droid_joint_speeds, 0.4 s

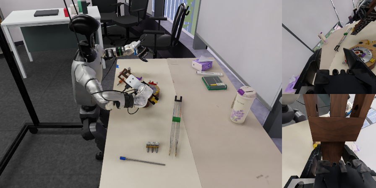R joints -64 -66 65 19 44 -53 69, 259 -68 158, -17 88 -44, 65 44 62, 44. L joints -22 57 4 12 -36 -20 -59, 331 189 208, 58 -81 -5, -71 -47 -53, 57. Camera 257 -963 768, 1 81 -59, 100 -2 0

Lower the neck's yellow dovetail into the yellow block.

[0.05, 0.11, -0.04, -0.10, 0.12, 0.07, -0.26, 0.65, -0.29, -0.19, -0.25, 0.06, 0.08, -0.11, -0.18, 0.28]
